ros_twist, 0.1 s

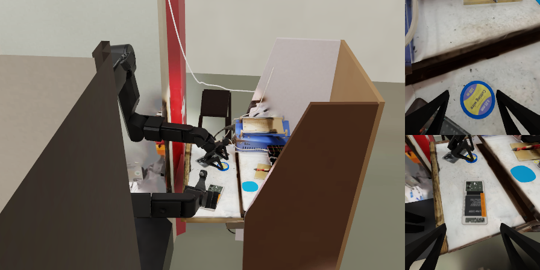R 409 -190 89, 16 75 -64, 98 -21 -1, 90. L 472 126 22, 66 -17 -73, -25 -97 -1, 76. Camera 533 -1490 1285, -8 82 -56, 100 10 0

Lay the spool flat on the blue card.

right_twist: {linear: {x: 0.000, y: 0.000, z: 0.000}, angular: {x: 0.00, y: 0.00, z: 0.00}}
right_gripper: {position: 0.090}
left_twist: {linear: {x: 0.002, y: -0.001, z: 0.008}, angular: {x: 0.00, y: 0.00, z: 0.00}}
left_gripper: {position: 0.078}
